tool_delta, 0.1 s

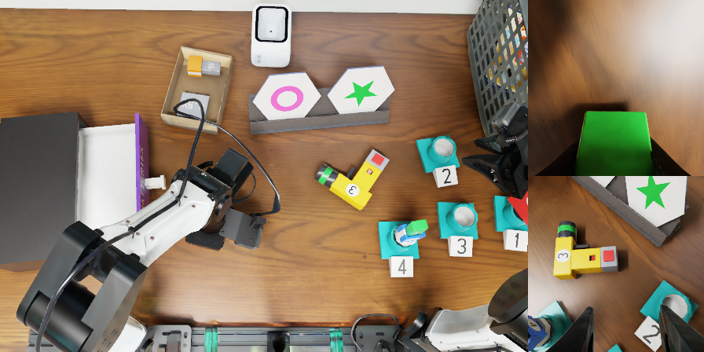R 367 681 279, -59 67 45, 62 1 79, 37. L -88 871 189, -4 100 -1, -24 -2 -97, 33. Camera 900, 2 94 33, 100 -2 0

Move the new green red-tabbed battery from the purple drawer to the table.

R500500500500500500501 L505502501500502500467
